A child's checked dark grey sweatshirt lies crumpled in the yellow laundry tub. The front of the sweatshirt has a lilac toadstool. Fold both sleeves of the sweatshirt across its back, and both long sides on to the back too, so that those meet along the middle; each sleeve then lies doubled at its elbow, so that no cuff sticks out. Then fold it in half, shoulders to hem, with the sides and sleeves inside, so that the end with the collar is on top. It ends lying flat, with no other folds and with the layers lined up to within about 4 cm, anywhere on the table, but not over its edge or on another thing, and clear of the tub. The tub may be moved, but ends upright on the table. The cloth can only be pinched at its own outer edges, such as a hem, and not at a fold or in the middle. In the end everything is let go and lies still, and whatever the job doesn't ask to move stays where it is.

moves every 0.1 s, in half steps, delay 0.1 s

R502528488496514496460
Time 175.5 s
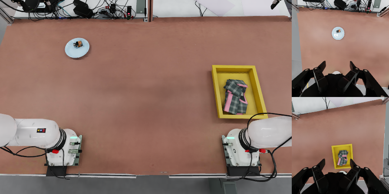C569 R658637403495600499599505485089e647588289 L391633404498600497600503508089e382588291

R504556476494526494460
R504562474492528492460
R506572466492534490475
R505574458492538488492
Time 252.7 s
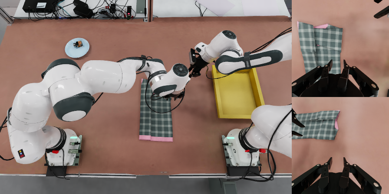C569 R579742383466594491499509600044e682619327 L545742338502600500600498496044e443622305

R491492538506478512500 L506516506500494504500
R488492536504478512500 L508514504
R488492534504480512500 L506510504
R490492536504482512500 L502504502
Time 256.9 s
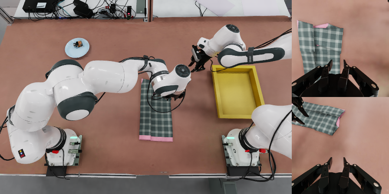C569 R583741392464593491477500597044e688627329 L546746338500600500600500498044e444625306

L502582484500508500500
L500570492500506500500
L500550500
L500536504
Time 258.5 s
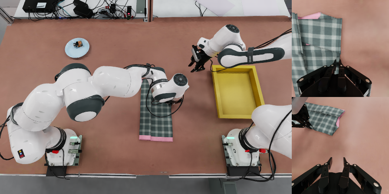C569 R583741392464593491477500597044e688627329 L546759336500600501600500494012e448631307

L502512500
L496484500
L492454500
L488426500
L482400500
L458390499
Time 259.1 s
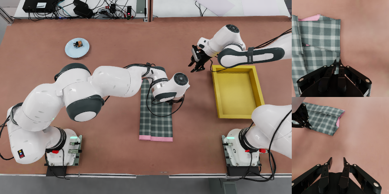C569 R583741392464593491477500597044e688627329 L547756336501600501600499494012e447630306

L436392497
L410404491
L394416487494500500490
L380438484492500486490
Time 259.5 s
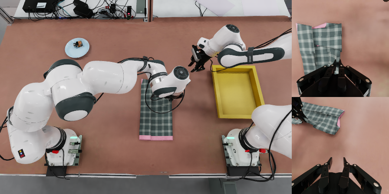C569 R583741392464593491477500597044e688627329 L544744339501600503600499494012e442621305

L376456482492500470490
L378476478491500458490
L376488478491498454490
L386494476491498452490
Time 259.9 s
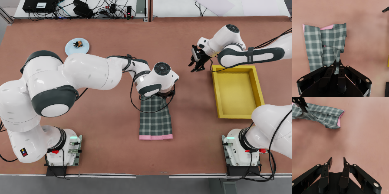C569 R583741392464593491477500597044e688627329 L534740340516599501598484493012e431610306

L398498477493498452490
L412500481495500450490
L422504485497500450490
L434508491497498450490
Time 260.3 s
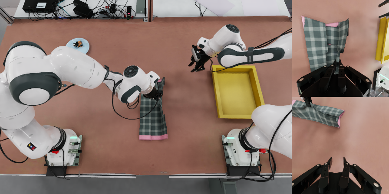C569 R583741392464593491477500597044e688627329 L523742339542591497591458494012e419607315

L450518493495498446490
L464524494493498444490
L478526490491498440490
L494514486491498456520
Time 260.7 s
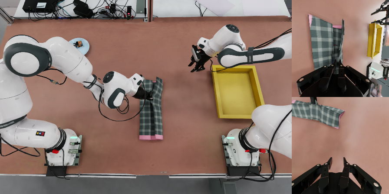C569 R583741392464593491477500597044e688627329 L514745340562578497578438493012e403617337

L504500484494498470520
L512482482496500484520
L514466486500502492509
L512460492
